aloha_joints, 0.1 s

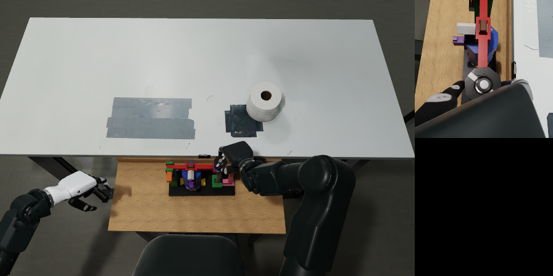R joints -112 -35 134 -16 56 21 -37, 469 -63 160, 1 54 -84, 100 8 6, 44, tips -16 81 195, -9 138 188, -19 101 133, -40 110 125, -61 122 120. L joints -14 75 -2 -17 -8 -3 -45, 324 311 175, -34 -70 -63, 90 -45 2, 62, tips 62 75 159, 54 169 157, 50 112 118, 72 114 107, 94 120 97. Camera 77 -37 1145, 44 2 -90, 5 -100 0
[-0.237, 1.315, -0.042, -0.300, -0.138, -0.046, -0.780, 0.62, 0.062, 0.075, 0.159, 0.054, 0.169, 0.157, 0.050, 0.112, 0.118, 0.072, 0.114, 0.107, 0.094, 0.120, 0.097, -1.953, -0.608, 2.344, -0.288, 0.983, 0.365, -0.639, 0.45, -0.016, 0.081, 0.195, -0.009, 0.138, 0.188, -0.019, 0.101, 0.133, -0.040, 0.110, 0.125, -0.061, 0.122, 0.120]

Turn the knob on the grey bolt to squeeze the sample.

[-0.237, 1.315, -0.042, -0.300, -0.138, -0.046, -0.780, 0.65, 0.062, 0.076, 0.159, 0.054, 0.169, 0.157, 0.050, 0.112, 0.118, 0.072, 0.114, 0.107, 0.094, 0.120, 0.097, -1.977, -0.540, 2.327, -0.351, 1.252, 0.469, -0.807, 0.25, -0.016, 0.081, 0.195, -0.009, 0.138, 0.188, -0.019, 0.101, 0.133, -0.040, 0.110, 0.125, -0.061, 0.122, 0.120]
